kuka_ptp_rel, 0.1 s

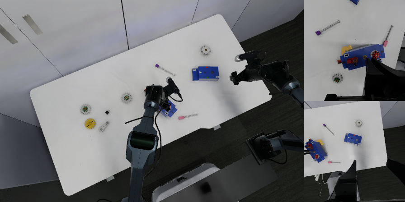R joints -8 80 -48 0 42 0, 301 -344 277, 31 -5 -95, -12 -99 2, 84. L joints -36 138 -100 -12 46 55, 380 -14 114, 3 -25 -97, -99 -13 1, 7. Camera 132 192 1229, 23 -13 -96, -43 -90 2

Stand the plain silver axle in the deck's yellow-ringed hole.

R: GRIP(85.2)
L: PTP_REL {A1 -0.02, A2 0.07, A3 -0.07, A4 0.00, A5 0.01, A6 -0.02}
L: GRIP(0.0)
